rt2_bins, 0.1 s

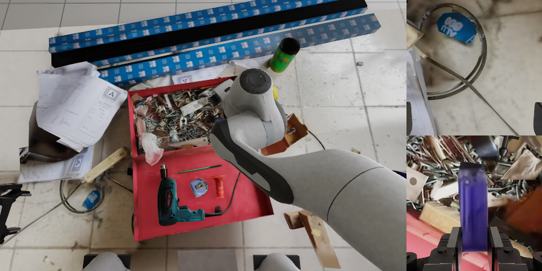R 529 -133 184, 4 6 -100, 60 -80 -2, 18. L 234 463 294, 0 0 -100, -99 11 0, 83. Camera 279 -41 927, 27 0 -96, 0 -100 0

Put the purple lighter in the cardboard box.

0 129 106 127 127 129 124 255 128 128 128 128 128 128 4
